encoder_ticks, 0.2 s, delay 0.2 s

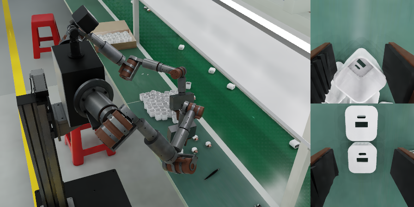R joints -58 79 63 -90 33 105 -46, 421 -140 71, 1 17 -99, 100 0 1, 50. L joints -137 -94 139 -55 -46 80 32, 536 79 68, -8 -28 -96, -99 -10 11, 41. Camera -241 -1458 1342, 30 77 -56, 93 -37 0
1385,2950,2761,1028,2424,3239,1527,50,495,981,3631,1419,1529,2962,2408,41

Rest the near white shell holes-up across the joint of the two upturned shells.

1336,2918,2828,995,2510,3168,1487,50,482,977,3541,1486,1453,2963,2343,29
